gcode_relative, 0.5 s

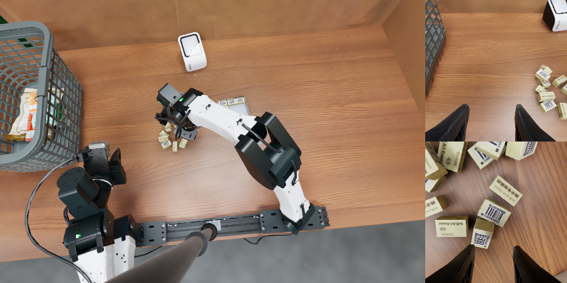R 329 54 57, 15 10 -98, 90 -43 10, 33. L 225 268 183, 87 1 -50, 1 -100 -1, 40. Camera 20 -10 824, 32 -2 -95, -9 -100 -1

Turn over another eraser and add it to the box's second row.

T1 G91 G1 X-4.8 Y7.6 Z-9.7 A2.7 B-0.1 C-7.6 S34.4
T2 G91 G1 X0.0 Y0.0 Z0.0 A0.0 B0.0 C0.0 S40.6
